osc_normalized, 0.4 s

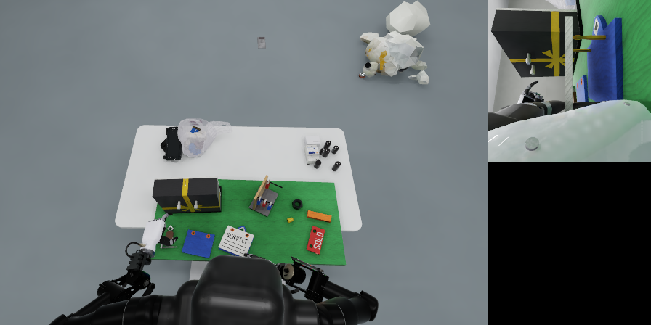R 223 -23 89, 67 73 -10, -6 -8 -99, 7, tips -55 119 183, -63 154 201, -63 120 151, -83 124 141, -103 129 132. L 315 281 163, 40 -65 -64, 92 27 29, 91, tips 33 88 185, 33 209 191, 43 126 146, 64 131 139, 85 135 132. Camera 34 -18 1286, 47 1 -88, 4 -100 1

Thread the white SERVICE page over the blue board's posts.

[0.004, 0.005, -0.041, -0.068, 0.066, 0.001, 1.00, 0.000, 0.000, 0.000, 0.000, 0.000, 0.000, 0.000, 0.000, 0.000, 0.000, 0.000, 0.000, 0.000, 0.000, 0.000, 0.000, 0.000, 0.000, 0.000, 0.000, 0.000, -1.00, 0.000, 0.000, 0.000, 0.000, 0.000, 0.000, 0.000, 0.000, 0.000, 0.000, 0.000, 0.000, 0.000, 0.000, 0.000]
